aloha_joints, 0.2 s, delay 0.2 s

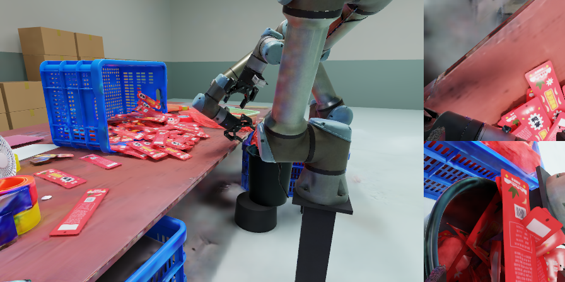R joints 112 -59 96 -73 -104 -70, 326 -94 476, -64 -52 -57, -69 6 72, 88. L joints 21 -114 131 -123 -64 -22, 366 58 645, 50 -4 -86, 59 75 31, 87. Camera 62 1084 790, 35 -90 -28, -93 -36 0
[0.365, -1.986, 2.287, -2.139, -1.109, -0.390, 1.00, 1.961, -1.026, 1.668, -1.278, -1.810, -1.221, 1.00]

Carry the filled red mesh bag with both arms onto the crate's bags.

[-0.090, -1.879, 2.464, -2.305, -0.932, -0.455, 1.00, 1.961, -1.026, 1.668, -1.278, -1.810, -1.221, 1.00]
